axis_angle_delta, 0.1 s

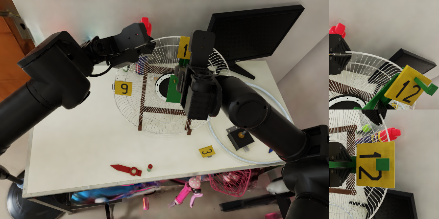R 568 -216 347, 75 -13 -65, -17 -99 0, 10. L 660 -118 364, 61 -63 -47, -76 -32 -56, 3. Camera 158 -11 893, 44 -20 -87, -15 -98 14

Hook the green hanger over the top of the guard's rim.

right position: 0.9 0.4 -0.1; rotation: -0.81 -0.30 -0.51 0.2; gripper: 0.0
left position: 0.0 0.0 -0.5; rotation: 0.68 0.73 0.04 0.7; gripper: 0.0
